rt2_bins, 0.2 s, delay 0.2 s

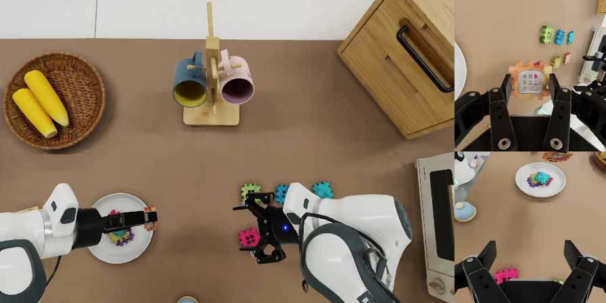R 420 -25 168, -9 75 -66, 99 15 3, 87. L 446 182 179, 7 -72 -69, 16 -67 72, 51. Camera 487 4 911, 15 -1 -99, -2 -100 1

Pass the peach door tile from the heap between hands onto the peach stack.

0 138 137 142 157 134 125 0 134 109 138 101 123 124 136
